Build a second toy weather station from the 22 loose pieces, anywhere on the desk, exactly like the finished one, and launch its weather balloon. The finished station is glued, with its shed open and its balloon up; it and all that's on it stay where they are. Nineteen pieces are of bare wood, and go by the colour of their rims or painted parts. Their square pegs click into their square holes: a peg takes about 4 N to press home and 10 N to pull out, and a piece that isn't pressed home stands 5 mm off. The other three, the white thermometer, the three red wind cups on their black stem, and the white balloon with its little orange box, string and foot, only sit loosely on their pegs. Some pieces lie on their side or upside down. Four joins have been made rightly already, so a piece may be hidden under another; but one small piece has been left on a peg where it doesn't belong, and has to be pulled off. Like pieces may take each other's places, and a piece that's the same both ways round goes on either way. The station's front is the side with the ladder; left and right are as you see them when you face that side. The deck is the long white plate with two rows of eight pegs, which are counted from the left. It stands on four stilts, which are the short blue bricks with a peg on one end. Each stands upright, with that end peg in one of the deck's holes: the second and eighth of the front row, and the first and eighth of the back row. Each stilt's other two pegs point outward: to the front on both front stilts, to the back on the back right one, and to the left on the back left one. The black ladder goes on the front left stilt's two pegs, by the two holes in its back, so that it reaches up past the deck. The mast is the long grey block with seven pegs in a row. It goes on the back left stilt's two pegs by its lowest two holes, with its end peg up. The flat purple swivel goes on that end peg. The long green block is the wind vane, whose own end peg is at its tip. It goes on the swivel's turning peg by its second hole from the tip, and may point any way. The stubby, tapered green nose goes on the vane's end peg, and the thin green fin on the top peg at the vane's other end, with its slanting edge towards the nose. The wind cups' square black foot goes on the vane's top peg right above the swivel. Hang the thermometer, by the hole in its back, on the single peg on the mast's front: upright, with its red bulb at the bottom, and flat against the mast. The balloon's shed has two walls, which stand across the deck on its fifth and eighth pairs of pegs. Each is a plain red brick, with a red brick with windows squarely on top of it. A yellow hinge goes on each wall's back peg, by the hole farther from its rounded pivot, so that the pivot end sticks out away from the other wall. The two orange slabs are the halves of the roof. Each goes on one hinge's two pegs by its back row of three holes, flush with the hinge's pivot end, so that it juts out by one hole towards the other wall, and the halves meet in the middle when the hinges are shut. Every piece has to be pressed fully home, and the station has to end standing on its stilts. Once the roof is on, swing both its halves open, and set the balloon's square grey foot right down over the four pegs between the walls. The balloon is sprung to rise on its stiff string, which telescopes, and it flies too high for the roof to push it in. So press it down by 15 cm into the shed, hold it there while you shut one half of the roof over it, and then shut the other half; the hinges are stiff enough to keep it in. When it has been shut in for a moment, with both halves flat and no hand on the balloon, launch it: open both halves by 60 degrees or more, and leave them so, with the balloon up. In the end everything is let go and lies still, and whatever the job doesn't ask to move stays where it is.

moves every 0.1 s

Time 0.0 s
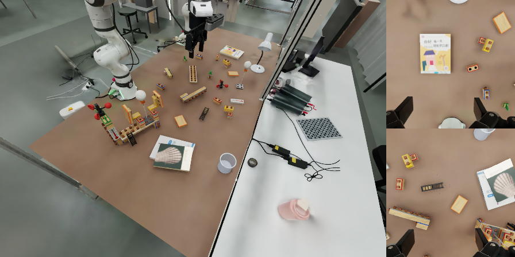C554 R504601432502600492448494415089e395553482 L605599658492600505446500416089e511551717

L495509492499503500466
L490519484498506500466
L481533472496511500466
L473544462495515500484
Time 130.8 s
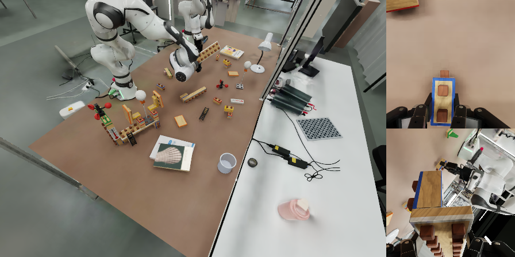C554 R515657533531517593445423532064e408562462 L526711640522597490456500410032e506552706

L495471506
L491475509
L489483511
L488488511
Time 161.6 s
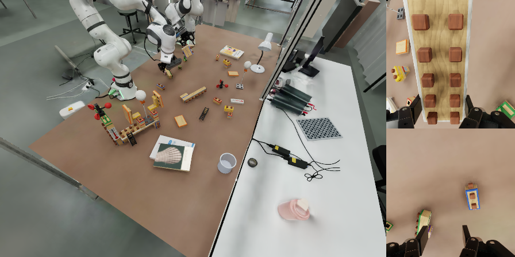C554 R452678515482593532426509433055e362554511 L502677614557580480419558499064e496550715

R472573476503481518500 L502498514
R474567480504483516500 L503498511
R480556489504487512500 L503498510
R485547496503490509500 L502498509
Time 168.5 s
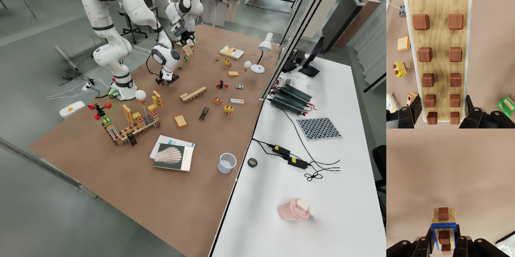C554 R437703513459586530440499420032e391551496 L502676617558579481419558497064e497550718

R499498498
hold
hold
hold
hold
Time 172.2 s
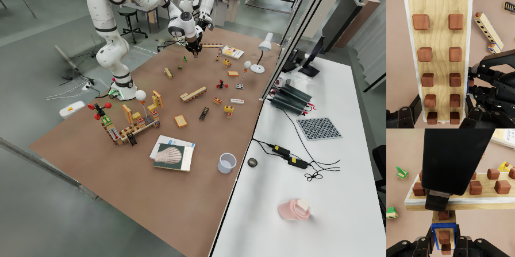C554 R510665565525586545596483479032e399553499 L509658577476586456473450418064e503551710

R511505500 L503500496
R511505500 L503500497
R511505500 L503500497
R511505500 L503499497
R511505500 L503499497
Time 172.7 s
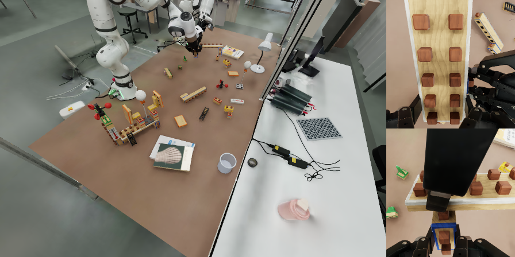C554 R510665565525586545596483479032e399554499 L509658577476586456473450418064e503551710

R511504500 L503499497
R510504500 L503500497
R507503500 L503500497
R505502500 L502500497
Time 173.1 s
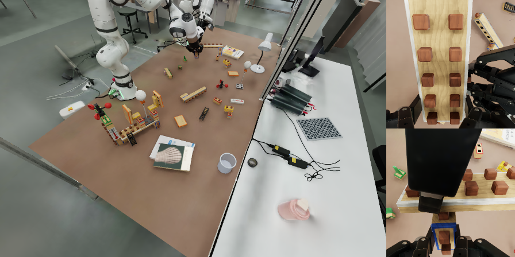C554 R512666565525586545596484478032e401554498 L509658576476586456473450418064e503551710

R503501500 L502500498
R503501499 L502500498
R502501499 L502500498
R502501499 L502500498
R502501499 L502500498
R502501499 L502500498
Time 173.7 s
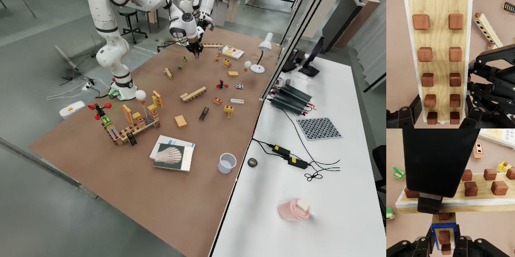C554 R512666565525585546596484478032e401554498 L509658576476586456473450418064e503551709

R502501499 L502500498
R502501499 L502500498
hold
hold
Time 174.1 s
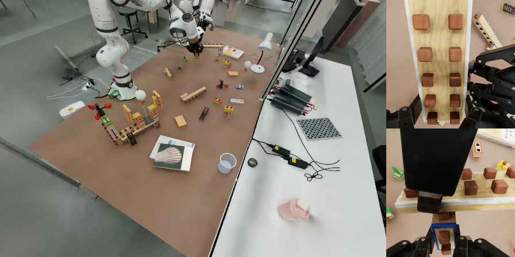C554 R513666565525586545596484477032e402554498 L510658576476586455473450418064e503551709

hold
hold
hold
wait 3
R500498501499500501490
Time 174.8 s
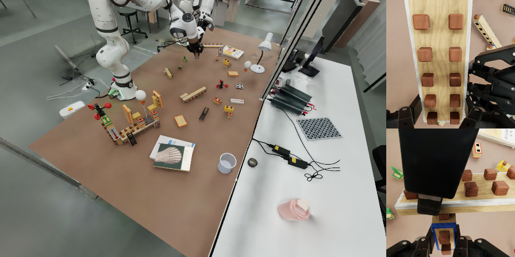C554 R513666565525586545596484477032e402554498 L510658576476586455473450418064e503551709

R500496502499500502490
R500495503
R499495504
R498496504
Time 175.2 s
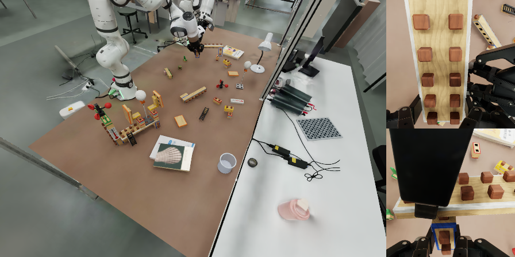C554 R514665565525586544596484477032e402554498 L510658576476586455473450418064e503551709

R497497503
R496498503
R496498503
R496498502
R496498502
R496498502
R496499502
R496499502
R496499502
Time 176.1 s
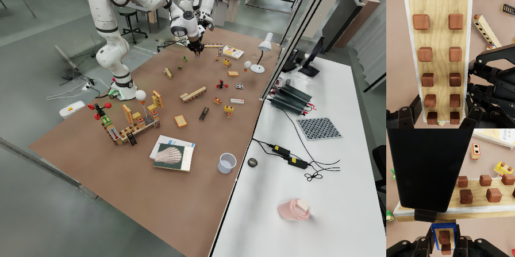C554 R514664566525586545596484477032e402554498 L510658576476586455473450418064e503551709

R496499502
R495499502
R496498501
R497498501
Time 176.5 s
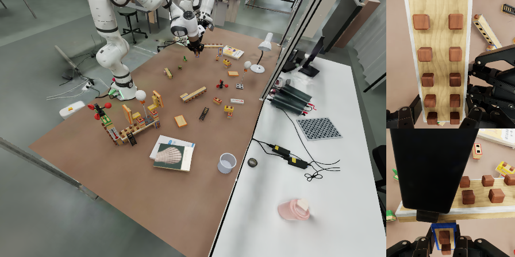C554 R513664566524586545596485477032e402554498 L510658576476586455473450418064e503551709

R498497500
R498497500
R499497500
R499497500
R500497500
R500497500
R500497500
R501497501
R501497501
R501497502
R500498502
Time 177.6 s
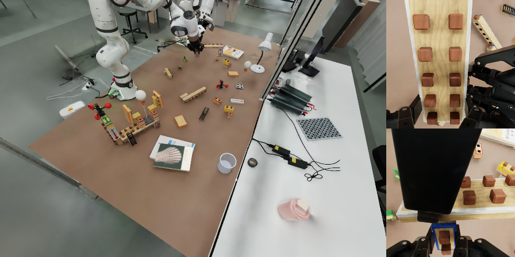C554 R513664566523586545596486478032e402554498 L510658576476586455473449418064e503551709

R500498502
R500497502
R499496502
R499496502
R500495502
R500495502
R500495502
R500495502
R500495502
R500495502
R500495502
R500495502
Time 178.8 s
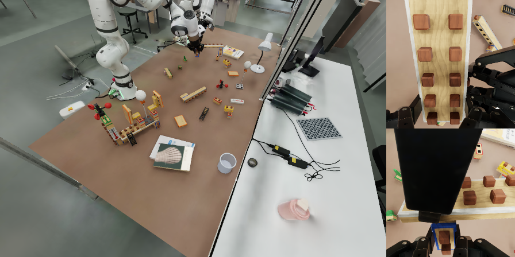C554 R513664567523586545596486478032e402554498 L510658576476586455473449418064e503551709

R499496502 L498500501
R499499499 L497499500
R499500498 L497499500
R499500498 L497499500
R499500498 L497499500
R499500498 L497499500
R499500498 L497499500
R499500498 L498499500
L498499500
L498499500
L498499500
R500498500 L499499500
R501496502 L500500500
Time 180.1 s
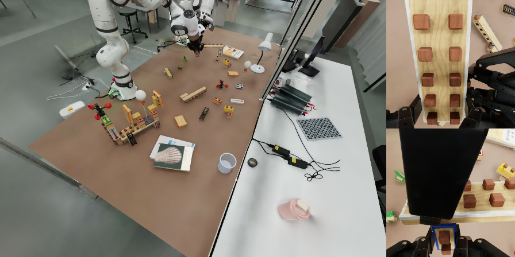C554 R513663567523586545596486478032e402554498 L510658576476586455473450418064e503551709

R502493504 L501502499
R502491505500500499490 L501503499
R503491505 L501504499
R503491505499499498490 L501505499
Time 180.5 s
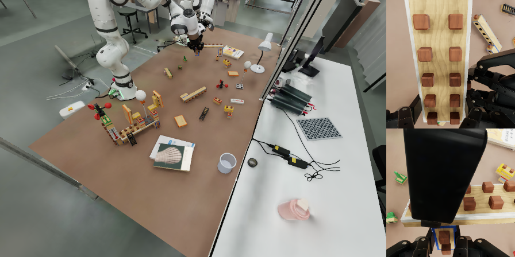C554 R513662568523586545596486477032e401554498 L510658576476586455473449418064e503551709

R504491505499498497490 L501506498501499500490
R505490507500496497490 L501508498
R505489508501494498490 L502509498
R505489508502495499490 L502509498
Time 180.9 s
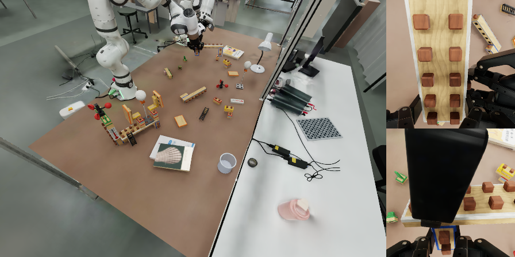C554 R513662568523586545596486478032e401554498 L510657576476586454473449418064e503551709

R505489508503496500490 L502509499
R505489508502500498490 L503509499
R506489508501504497490 L503509499
R506489508500504496490 L503509499
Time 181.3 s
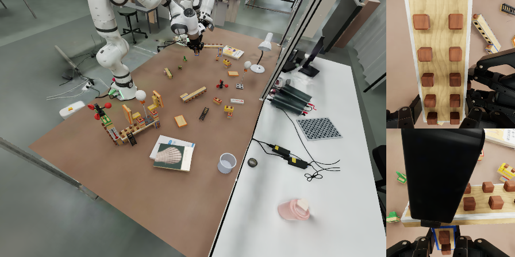C554 R512662568522587545596487477032e400554498 L510657576475585454473449418064e503551709

R506489508498503495490 L503509499
R507489508499500496490 L503509499
R507489508501497497490 L503509499
R507489508502497497490 L503509499503499499490
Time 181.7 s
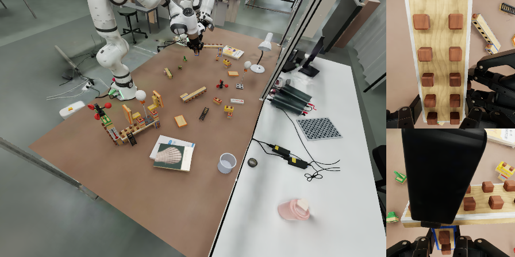C554 R512662567524587543596486476032e400554499 L510657575475585454472449419064e503551709

R507489508502497497490 L503509499503499499490
R507489508502497497490 L503509499503499499490
R507489508502497497490 L503509499503499499490
R507489508502497497490 L503509499503499499490
R507489509502497497490 L503509499503499499490
R506489509502498498490 L503509499503499499490
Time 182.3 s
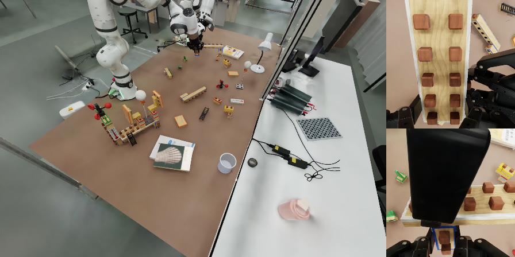C554 R512662567524587544596485478032e400554498 L510657575475585454473448419064e503551709

R506490509 L503510499503499499490
R506490509 L503510500503499499490
R506490509 L503510500503499499490
R505490509 L503510500503499499490
R505490509 L503510500503499499490
R505490509 L503510500503499499490
R504493507 L502507500502499499490
R503495505501500499490 L501505500
R502497503 L501503500501500500490
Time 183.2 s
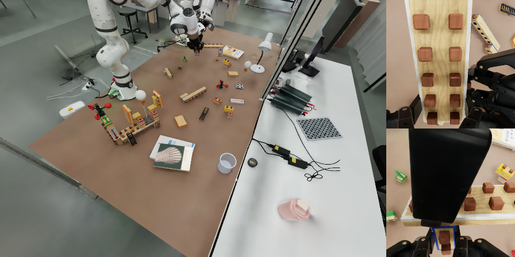C554 R513661567524587544596484478032e400554498 L510657575476585454473448419064e503551709

R502497503 L501503500
R501500501500500500490 L500501500
R501502499 L500499501
R500504497 L500498501
R500504497 L500498501
R500504497 L500498501
R500504497 L500498501
R500504497 L500498501
R500504498 L500498501
R500504498 L500498501
R500504498 L500498501
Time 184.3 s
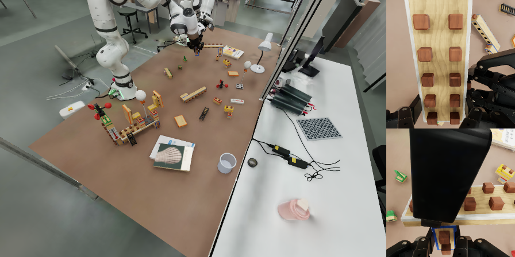C554 R513661567524586544596484479032e400554498 L510657575476585454473449419064e503551709

R500504497 L500498501
R500504497 L500498501
R500504497 L500498501
R500504497 L500498501
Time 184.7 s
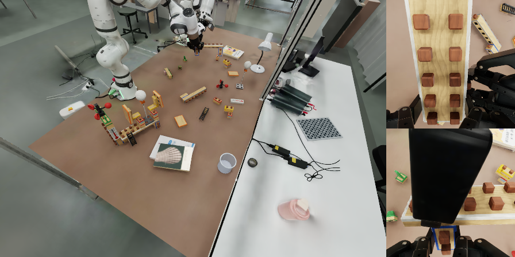C554 R513661567524586544596484479032e400554498 L510657575476586455473449418064e503551709

R500504497
R500504497
R500505497
R500505497
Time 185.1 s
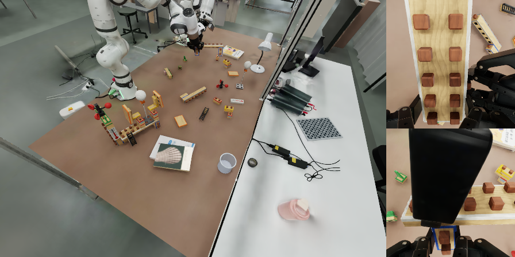C554 R513661567524586544596484478032e400554498 L510657575476586455473449418064e503551709

R500505497
R500505497
R500505497
R500503498 L500499500
R501500500 L500500499
R501500500500500500514
R501500500500500500513
R501500500500500500513
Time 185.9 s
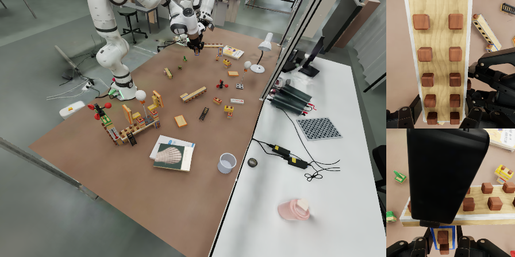C554 R513661567525586544596484478041e400554498 L510657576475586455472450418064e503551709

R500501500500500501507
R499502500 L503499498
R499502500 L503499498
R499502500 L503499498
R498502500 L503499499
R498502500 L503499499
R498502500 L503500499
R498502500 L503500499
R497497498 L503500499
R496492495 L503500499
R493483491 L503500499
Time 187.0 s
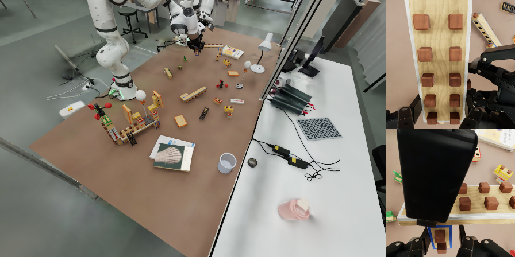C554 R513660567524586545596484478045e399554498 L510657576475586455472450418064e503551709

R491475488 L502500499
R488467484
R486462483
R485477476500502499540
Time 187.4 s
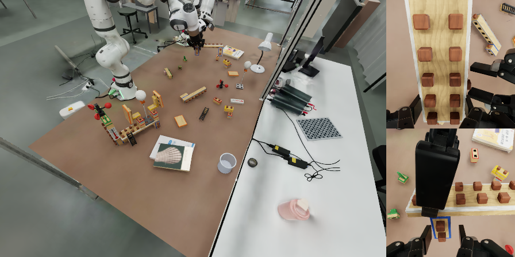C554 R513653563524586545596485478045e394552499 L510657575476586455473449418064e503551709

R483494471500504500540
R479516459500508501539
R476531449501511502527
R476539439501514502515 L510501507
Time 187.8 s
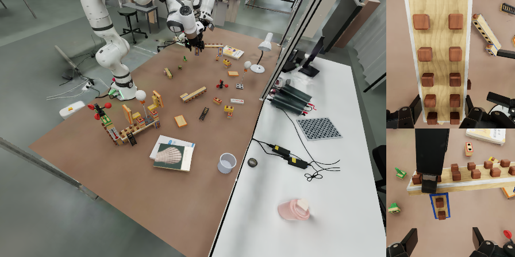C554 R510656552527585545594486470084e388551500 L510657575475586455473449418064e503551709

R475541433501515502500 L520502515
R474541430502516501500 L536503529
R474540430502516501500 L547503541
R474540431502517501500 L555501553
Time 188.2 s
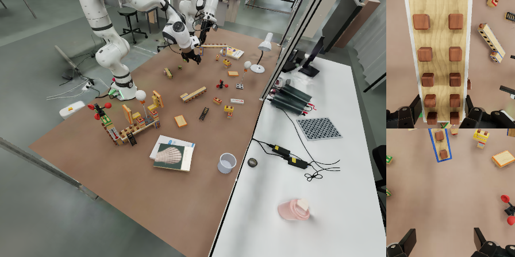C554 R505670531532584543588489454085e387551498 L521659580477586455474450417064e505551712

R474539432503517501500 L558499560
R475539434503516501500 L556497562
R476540435504516501500 L553496562
R477542435504515502500 L545497555
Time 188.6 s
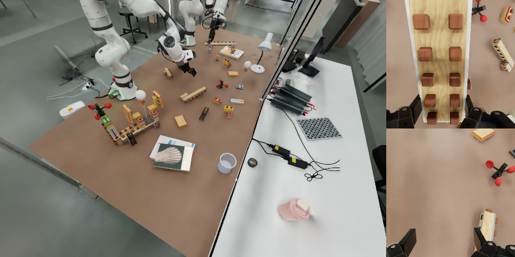C554 R499681510539583540579492439085e389551496 L541660597477586455474450417064e511551722

R479545436505515502500 L538497549e511503541
R481546438505515502500 L529498539e506503532
R482547439506515502500 L523499532
R484543446505513502500 L512499521
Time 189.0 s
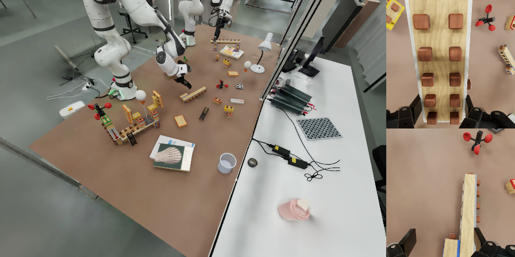C554 R494693489545581537568496427085e395552489 L552660607476585454475449418064e514552729

R486540453505512502500 L503498514
R494534470505508502500 L497498509
R502530483504506501500 L496498508
R505520495503503500500 L496498507
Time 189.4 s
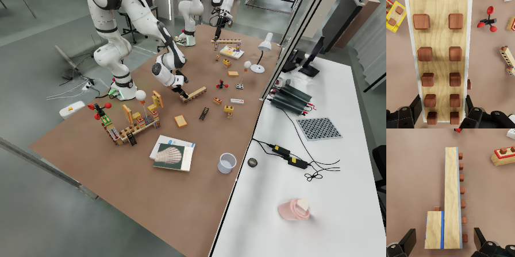C554 R491703478547581535561499421085e403555483 L553660608476586454475449418064e514552730

R505513501 L496497507
R503507503 L496497507
R501503502 L496497507
R500502502 L496497507
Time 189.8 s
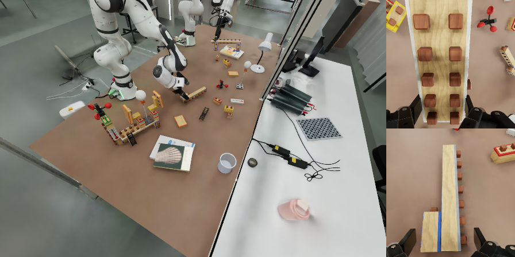C554 R493705478547581536560500420085e406556481 L553660608476586455474449418064e514552730

R499502502 L496497507
R499502502 L496497506
R499502502 L496497505
R499502502 L498498504
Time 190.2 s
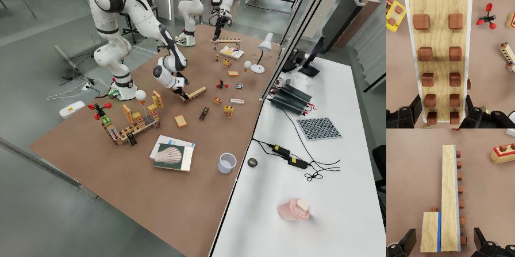C554 R493705478547580536560500420085e406556481 L552660609475586455472449419064e514552732

R499502502 L500499503
R499502502 L501500502
R499502502 L501501501
R499502502
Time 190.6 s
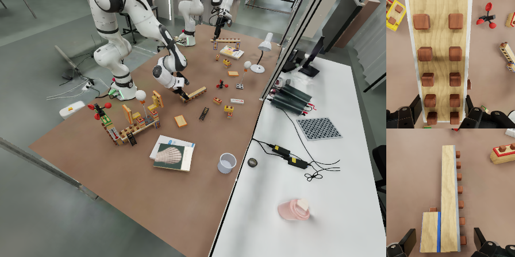C554 R493705478548580536560500420085e406556481 L552659610475586455472449419064e514552733

R499502502
R499502502
R499501502
hold
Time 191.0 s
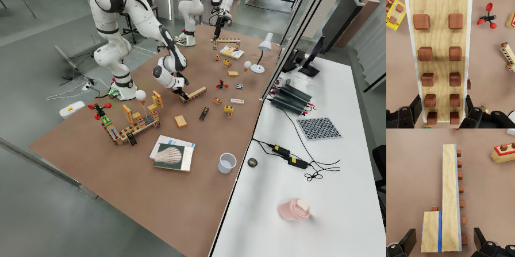C554 R492705478547580536560500420085e406556481 L552660610475586455472449419064e514552733

hold
hold
hold
hold
R503507504
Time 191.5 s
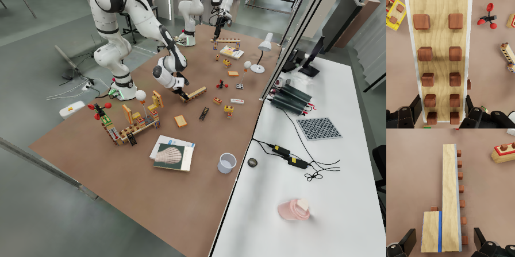C554 R492705478548580536560500420085e407556481 L552660610475586455473449418064e514552733

R507514507
R511520509
R514525509
R514525507
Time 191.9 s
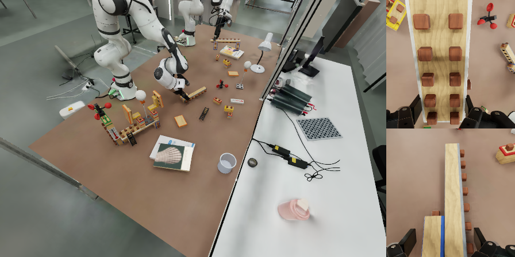C554 R494709481548579537560500420085e411558479 L552660610475586455473449418064e514552733

R514524505
R511519503
R509514502
R507508500
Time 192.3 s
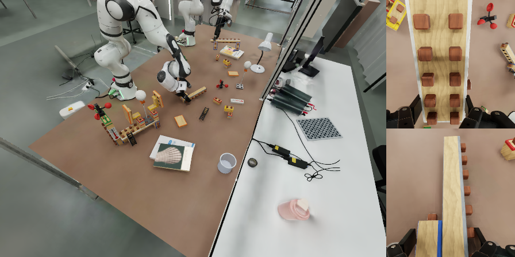C554 R497715483548580537561501420085e417562477 L552660610475586455473449418064e514552733

R505504499
R503501498
R502500498
R501500499499501501460
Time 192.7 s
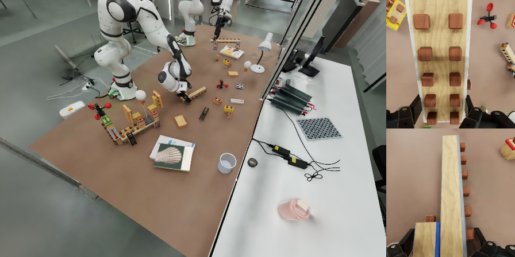C554 R498716483548580537561501420085e418563477 L552660610475586455473449418064e514552733

R501500499499501501460
R501500499499501501460
R501500499499501501460
R501500499499501501460
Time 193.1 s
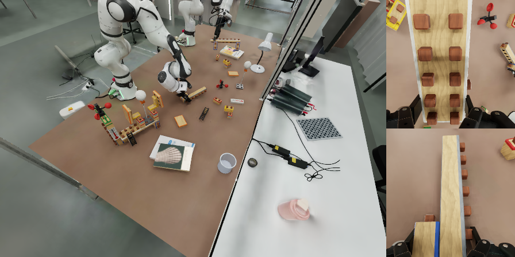C554 R498715483548580537561501420076e418563477 L552660610475586455473449418064e514552733

R501500499499501501460
hold
hold
hold
